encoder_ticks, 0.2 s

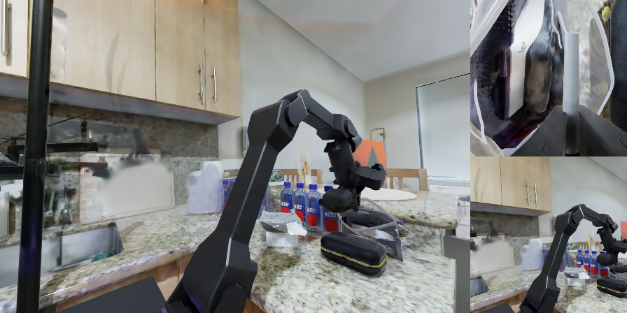R joints 0 120 109 -56 4 96, 495 -9 138, 38 -7 -92, -92 10 -38, 4. Camera -96 -198 274, 62 78 4, 79 -62 -3
2053,3414,3283,1406,2097,3141,4

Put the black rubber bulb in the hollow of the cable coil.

2141,3411,3267,1397,2071,2996,0
